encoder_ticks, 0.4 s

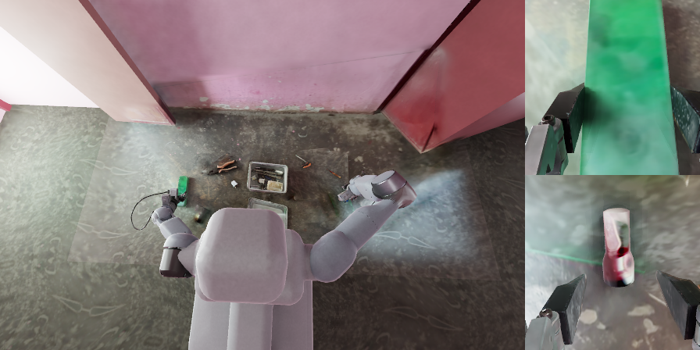R joints 23 42 -135 70 2 5 -12, 370 -545 77, 10 -14 -98, 81 59 0, 58. L joints 68 -85 -81 -68 30 12 48, 356 513 28, 64 2 -77, 3 -100 0, 57. Camera 40 -36 1433, 30 2 -95, 4 -100 -1
2309,2523,513,2849,2075,2105,1907,58,2817,1082,1125,1272,2389,2184,2598,57

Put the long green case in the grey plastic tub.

2309,2522,513,2849,2075,2105,1907,58,2852,1063,1159,1180,2394,2196,2639,18
